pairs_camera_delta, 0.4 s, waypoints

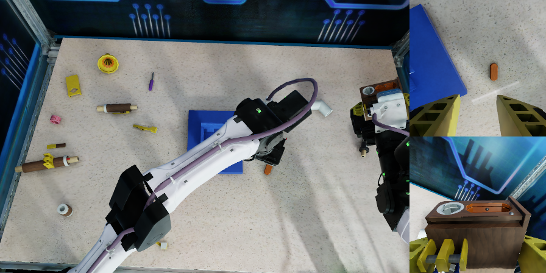R 387 -72 690, 14 -81 57, 87 -17 -46, 76. L 135 32 771, 15 20 97, 91 36 -22, 38. Camera 826, 1 -43 -90

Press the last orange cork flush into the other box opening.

R: position x=+0 y=+0 z=+0 grip=-41 | L: position x=+37 y=+40 z=+30 rotation rx=+0.1 ry=-2.2 rz=+0.4 grip=+1
